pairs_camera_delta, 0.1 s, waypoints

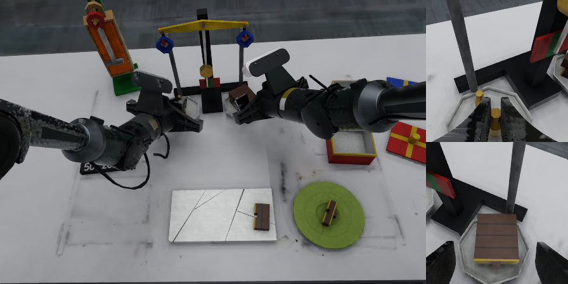R 86 -95 640, -37 -23 90, 86 -46 24, 71. L -73 -84 659, 37 -43 83, 92 29 -26, 9. Camera 569, -7 -52 -85

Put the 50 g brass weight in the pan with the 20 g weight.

R: position x=+0 y=+0 z=+0 rotation rx=-0.1 ry=+0.0 rz=-0.2 grip=+1 | L: position x=-3 y=+2 z=+3 rotation rx=-0.4 ry=-0.2 rz=-0.4 grip=+17
